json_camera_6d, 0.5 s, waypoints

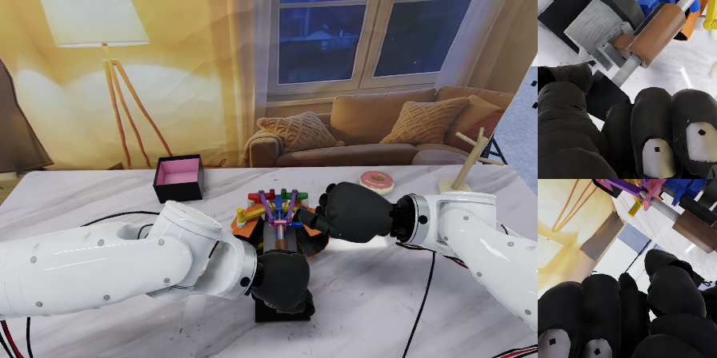R 76 68 559, -60 25 76, 68 67 31, 24, tips -55 -113 190, -44 -146 200, -50 -116 104, -25 -109 113, -14 -106 108. L 27 191 551, 2 49 87, 100 -8 2, 34, tips -23 113 210, -11 149 211, -23 116 122, -2 109 119, 11 106 111. Camera 703, -2 -71 -70
{"right": {"position": [0.076, 0.068, 0.559], "rotation": [0.428, -0.701, 0.571, 0.677, 0.667, 0.311], "gripper": 0.024, "thumb": [-0.055, -0.113, 0.190], "index": [-0.044, -0.146, 0.200], "middle": [-0.050, -0.116, 0.104], "ring": [-0.025, -0.109, 0.113], "little": [-0.014, -0.106, 0.108]}, "left": {"position": [0.027, 0.191, 0.551], "rotation": [-0.076, -0.870, 0.487, 0.997, -0.076, 0.019], "gripper": 0.034, "thumb": [-0.023, 0.113, 0.210], "index": [-0.011, 0.149, 0.211], "middle": [-0.023, 0.116, 0.122], "ring": [-0.002, 0.109, 0.119], "little": [0.011, 0.106, 0.111]}}

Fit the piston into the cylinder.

{"right": {"position": [0.076, 0.069, 0.559], "rotation": [0.428, -0.701, 0.571, 0.678, 0.666, 0.311], "gripper": 0.027, "thumb": [-0.054, -0.114, 0.190], "index": [-0.044, -0.146, 0.200], "middle": [-0.050, -0.116, 0.104], "ring": [-0.025, -0.109, 0.113], "little": [-0.014, -0.106, 0.108]}, "left": {"position": [0.025, 0.190, 0.552], "rotation": [-0.220, -0.814, 0.537, 0.797, -0.467, -0.383], "gripper": 0.000, "thumb": [-0.023, 0.113, 0.210], "index": [-0.011, 0.149, 0.211], "middle": [-0.023, 0.116, 0.122], "ring": [-0.002, 0.109, 0.119], "little": [0.011, 0.106, 0.111]}}
